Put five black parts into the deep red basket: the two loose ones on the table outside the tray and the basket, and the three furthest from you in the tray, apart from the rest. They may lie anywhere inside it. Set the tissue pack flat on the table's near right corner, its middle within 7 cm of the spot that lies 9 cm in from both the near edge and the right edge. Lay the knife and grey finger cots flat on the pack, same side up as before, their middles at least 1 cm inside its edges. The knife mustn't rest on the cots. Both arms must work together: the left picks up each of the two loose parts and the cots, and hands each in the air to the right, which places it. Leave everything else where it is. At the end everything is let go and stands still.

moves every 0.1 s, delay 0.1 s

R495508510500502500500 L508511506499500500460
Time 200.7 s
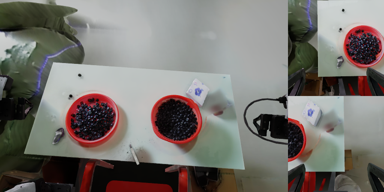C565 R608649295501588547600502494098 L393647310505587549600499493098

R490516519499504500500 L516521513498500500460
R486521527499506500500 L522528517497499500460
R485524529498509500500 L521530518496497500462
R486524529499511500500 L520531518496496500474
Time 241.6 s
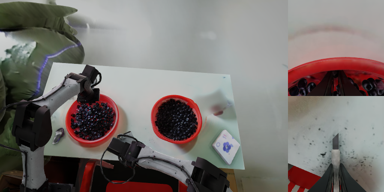C565 R490725279494599515590500543011 L436724347499599511600500503011

R504502501 L501501502
R504502501 L501501502
R504502501 L501501502
R504502501 L501501502
R504502501 L501501502
R504502501 L500501502
R504502501 L500501502
R504502501 L501501502
R504502501 L501501502
R506488500 L501488502
R509474500 L501476502
R521470498 L502462502
R527465498502499503490 L505450506503502499490
R531462499503498505490 L507443508506502498490
R530462501503498507490 L520445506509506496490
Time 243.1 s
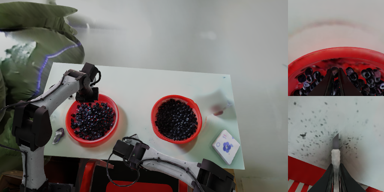C565 R501722273501599511590494543011 L435718346497600507600502503011

R531467503503498507490 L532448503511509495490
R535472502503498506490 L541447499513512494490
R523477503503497506490 L536451499511511494490
R522477503503497506490 L536453497511512494490
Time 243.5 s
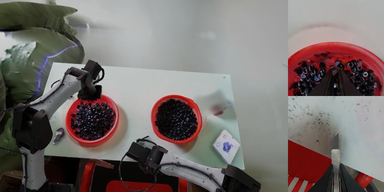C565 R514718271500599512590495544011 L443711345500599512600501496011

R526477503502497506490 L540456497512513493490
R535476501502497505490 L545455496513514492490
R522477503502498506490 L539458494511513493490
R521478504502497507490 L538460492510513493490
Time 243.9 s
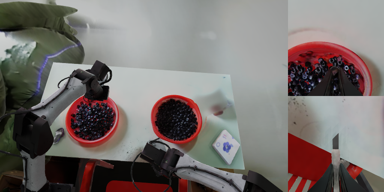C565 R525715269499599512589495545011 L454706343505598520599498485011

R526481504502497506490 L540461492510513492490
R535480503502497505490 L545459490511515492490
R522480504502496506490 L538461490509513492490
R523481506502496506490 L539460490509513492490
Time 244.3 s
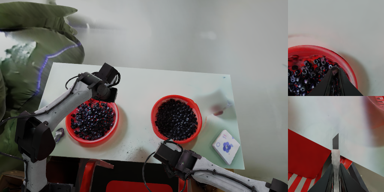C565 R536712268498599513589496546011 L465703341510596525596496473011

R529483506501496505490 L542460491510514491490
R537482507501496504490 L547457491512515491490
R524483506501496504490 L541459491510513491490
R524485508501495504490 L542458491510514491490
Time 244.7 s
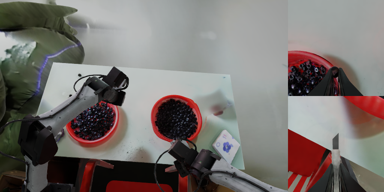C565 R548710269497599513589497546011 L476702338517594528592495461011

R528486510501494504490 L544458492511514490490
R536484512501494504490 L549458492512516490490
R524484510502494504490 L541462490510514491490
R523485512502493504490 L542465490509514492490
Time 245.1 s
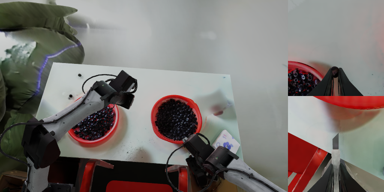C565 R559708271497599513589496546011 L487698336525591533587494452011

R527486514502493504490 L544469490509514492490
R534485517502493504490 L550470490510516491490
R522487512502493504490 L540478488507514493490
R521487515502492504490 L540486487506514495490
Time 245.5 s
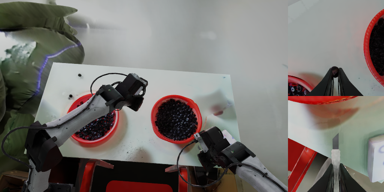C565 R571706275497599511588497547011 L499693334535586538580494441011

R524486519502492504490 L543488488506515495490
R531483524503493504490 L549488488507516494490
R519483522504492504490 L541487487506514495490
R518481526505491504490 L541486486506515494490
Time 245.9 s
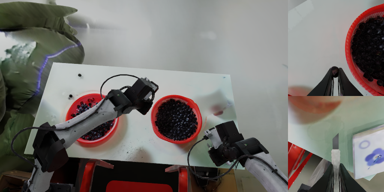C565 R580706278497600509588499547011 L509695332541583538574495433011

R522480529505492504490 L544485487507515494490
R529478533506493504490 L550485486508517493490
R519480527506492504490 L541487485506515495490
R520481528506492504490 L541489484506515495490
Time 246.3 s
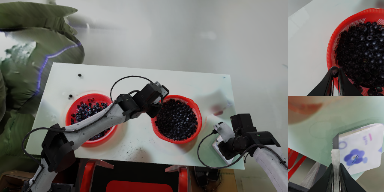C565 R590704284496599509587499549011 L521696329548579538565497424011

R525482529505492504490 L544487486507515494490
R531482533506494503490 L548487486507516493490
R522483528507493503490 L539488485505514495490
R513492522506493503490 L532494487504512496490
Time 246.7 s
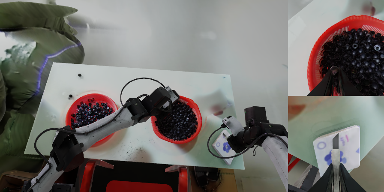C565 R599703290494600508585501552011 L532698327555575537556500417011

R508499518506494503490 L526497490504510495490
R507502517506496502490 L524498492503509495490
R506500514506497502490 L520499489502509497490
R503498508504498502490 L517500489501508498490
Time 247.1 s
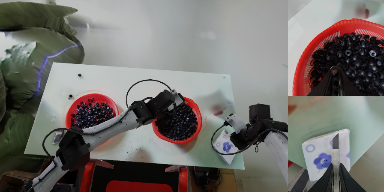C565 R601705293494599510584500554011 L536701327557573537553501415011

R501497505503498503490 L516496491501507497490
R500496505503499503490 L515492492501506496490
R500495505503499503490 L514490492501505496490
R500495505503499503490 L513491492501505496490
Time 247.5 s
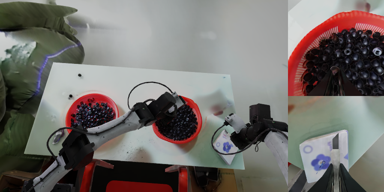C565 R601706293494599510584500555011 L537705327558573537552501415011

R501495505503499502490 L513493492501505496490
R500495505503499502490 L512496491500505497490
R500495504 L510498489499505499490
R500496504 L509498489499505499490
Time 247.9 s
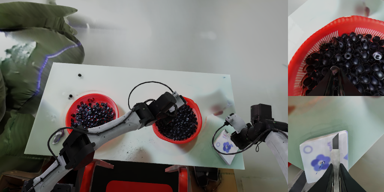C565 R602706293491599511583501555011 L539705328559572537552501415011

R500496504 L509494489500505498490
R501496503 L509490489500505498490
R501496503 L509490489500505498490
R501496503 L508491488499505499490
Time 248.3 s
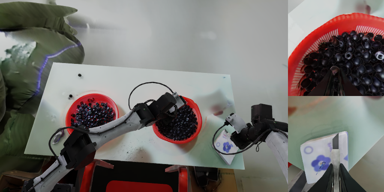C565 R601706293491599511583502556011 L539706327559571537552501415011

R501496503 L507491490499505499490
R501496503 L506490494500503498490
R501496503 L505488499501502497490
R501497502 L502490501
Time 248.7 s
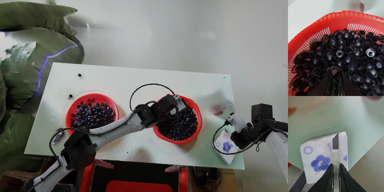C565 R602705294491599512583501556011 L540706324560573533549500413011

L502490502
L501491502
L501492502
L500494502
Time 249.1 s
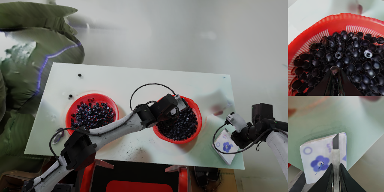C565 R602705294491599512583501556011 L541706324561572533548500412011

L499495502
L500495502
L500495501
L500495501
L500495501
L500495501
L500495500
L500497500
L500497500
L500497500
L500497500
R502506494500498500490 L499497500500500500521
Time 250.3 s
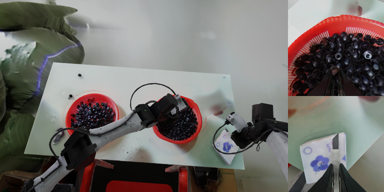C565 R602705294491599513583500556011 L541705324561571533548500412011

R504512489500497500490 L499497500500500500521
R503517487499497500490 L500497500500500500516
R500524484496496500490
R498523487496497501490 L494487497
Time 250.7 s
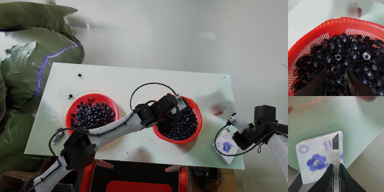C565 R603706294492598515582498557011 L541704325562571534548500412031

R498521489496498501490 L488475494
R498518489496499501490 L490476495
R497516489496499501490 L481479497501499500500
R497514489495499501490 L470493498499498502500
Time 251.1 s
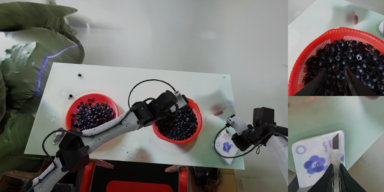C565 R604708293492598516582497557011 L538691323564568535548500412031

R497513490495499501490 L462502500497497504500
R497513490496499501514 L457504506497496504500
R497513490496499501511 L454503510498496503500
R497511492496499501508 L453504509498497503500
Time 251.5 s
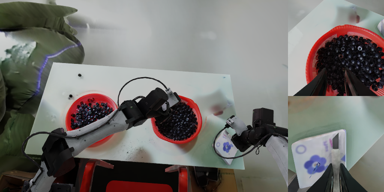C565 R603710292492599515582498558022 L527686324562569537551500414031

R498507495497499501500 L464509506498498503500
R499505497 L465510505498498503500
R499504498 L462511504497498503500
R499502499 L455510505497498503500
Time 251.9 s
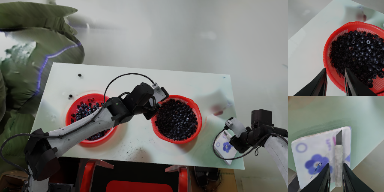C565 R603711291491599512581500558022 L515683326560569539554500416031

L464508506498498502500
R499495500 L464508506498498502500
R499490500 L463511504497499503500
R499485501 L456513504496498503500
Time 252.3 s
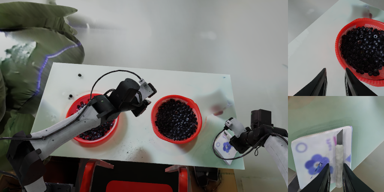C565 R603712289491599510581502558022 L502679330559569542557501418031

R500483505 L464513504497498503500
R499476511505500500500 L464514503497498503500
R497470514505500499500 L462517502496499503500
R496465515506500499500 L455518504496498503500
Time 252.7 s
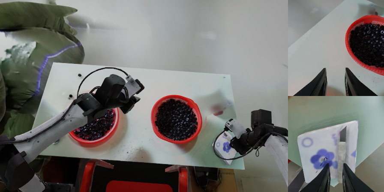C565 R602709288490599507581504558022 L492677332558569544560501420031

R497468515507501499500 L464518503496498503500
R494466515507501499500 L465519502496499502500
R491462515506501499500 L463522501495499502500
R489457517506501499500 L456524503495498503500
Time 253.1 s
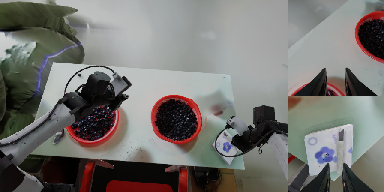C565 R601703290490599507581504559022 L479677334556569546563501422031

R492463515507501499500 L466521503496499502500
R494468513506502499500 L467523501496500502500
R494472510505502499500 L464526501496500502500
R494471511506501499500 L457529502496498502500
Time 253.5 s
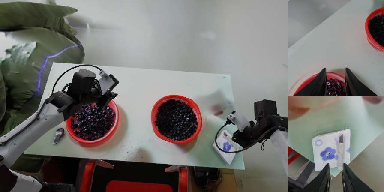C565 R599695292490599508581504559022 L467678337554569548565501424031

R495475510505501499500 L467526501496499502500
R496480509505501499500 L468527500496500502500
R497484508505501499500 L467529500496500501500
R498487506504501499500 L459532501495499501500
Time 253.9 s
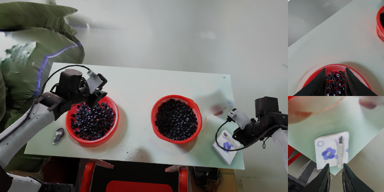C565 R598692293490599509581503559022 L455681340552569550568501427031

R498487506504501499500 L468529499495499501500
R498487506504501499500 L470530499496500501500
R498487506504501499500 L469532499496500500500
R499489505504501499500 L462536500495499500500
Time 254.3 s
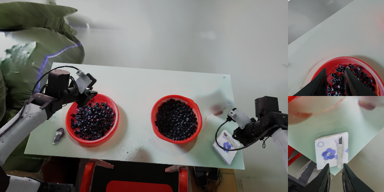C565 R598691294490599510581502559022 L444685342550569552571502429031

R500492503 L470533498495500500500
R500494501 L472534497495500500500
R500497501 L470538497495500500500
R501499500 L463543498494499500500
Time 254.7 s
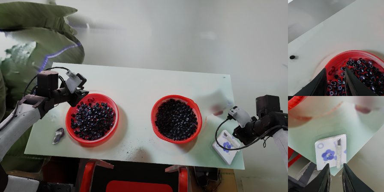C565 R598689295490599513581500558022 L433688345548568555573503432031

L471541496493500500500
L473544496492501500500
L472548496492500499500
L465552497492499499500
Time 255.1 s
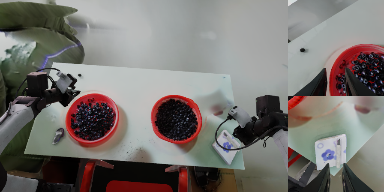C565 R598689295491599513581500558022 L422692347546568557575504434031

L473548495491500499500
L474547494491500499500
L475545495492500498500
L473545496493500498500
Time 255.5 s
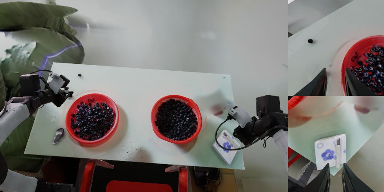C565 R598689295491599513581500558022 L412698349544569558577504437031

L477544494492500498500
L484540493493501498500
L492538495493501497500
L497537496494501497500
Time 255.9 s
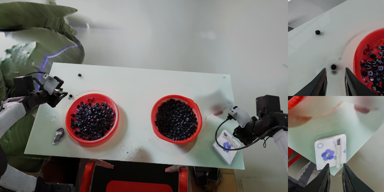C565 R598689295491599513581500558022 L405703351543569558578504438031

L499538496493501497500
L499537495493501497500
L499537494492501497500
L499535494493500497500
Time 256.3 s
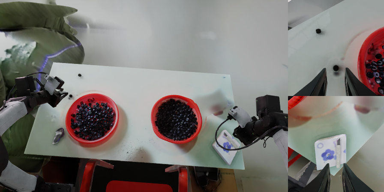C565 R598689295491599513581500558022 L404707352543569558578504437031

L499534495493500497500
L498532494493500497500
L499531493493500497500
L499528493493500497500
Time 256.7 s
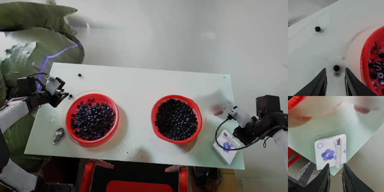C565 R598689295491599513581500558022 L404709353543570558578504438031

L500526493494500497500
L500526492493500497500
L500526492493500497500
L500523492494500498500
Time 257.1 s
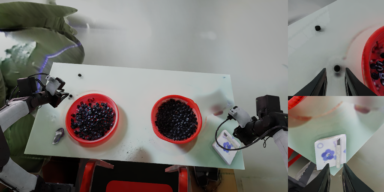C565 R598689295491599513581500558022 L404712353543570556578502438031

L501515493496500498500
L501508494
L501505497
L500503498
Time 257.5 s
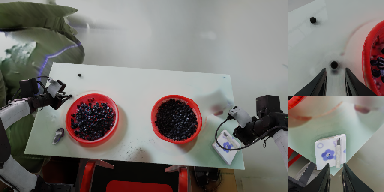C565 R598689295491599513581500558022 L404715351545571554578499437031

L500502499
hold
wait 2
L501507503
L502512506
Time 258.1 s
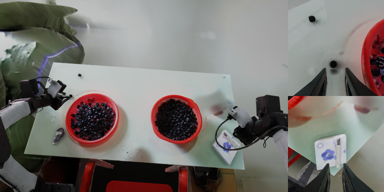C565 R598689295491599513581500558022 L404716351545571554578499437031

L503516506
L503510504
L504506504
L505504505
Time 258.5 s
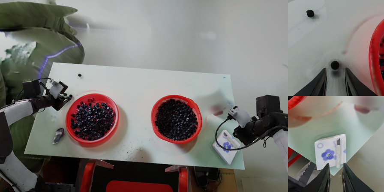C565 R598689295491599513581500558022 L404720352545572554578498437031

L505506505
L504507505
L505507504
L506507505
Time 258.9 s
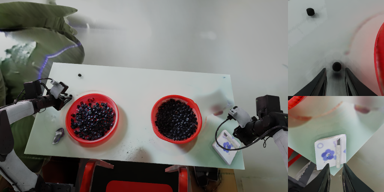C565 R598689295491599513581500558022 L404723353545571554578498438031

L506504505
L506502503
L505500502
L505500502
